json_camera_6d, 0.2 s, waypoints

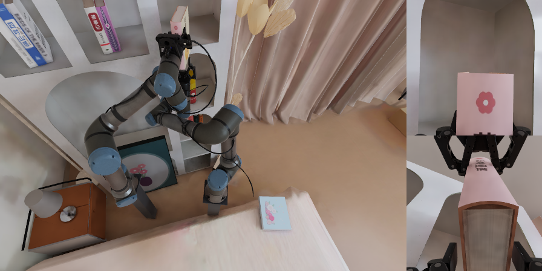R -100 -375 982, 5 -81 -59, 99 11 -7, 62. L -103 -439 847, 12 -89 43, 99 9 -9, 44. Camera 2142, 0 -57 -82
{"right": {"position": [-0.100, -0.375, 0.982], "rotation": [-0.122, 0.582, -0.804, 0.992, 0.108, -0.072], "gripper": 0.062}, "left": {"position": [-0.103, -0.439, 0.847], "rotation": [-0.045, -0.441, -0.896, 0.992, 0.088, -0.093], "gripper": 0.044}}

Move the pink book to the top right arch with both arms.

{"right": {"position": [-0.100, -0.375, 0.982], "rotation": [-0.120, 0.583, -0.803, 0.992, 0.110, -0.068], "gripper": 0.003}, "left": {"position": [-0.103, -0.439, 0.847], "rotation": [-0.043, -0.441, -0.897, 0.992, 0.090, -0.092], "gripper": 0.003}}
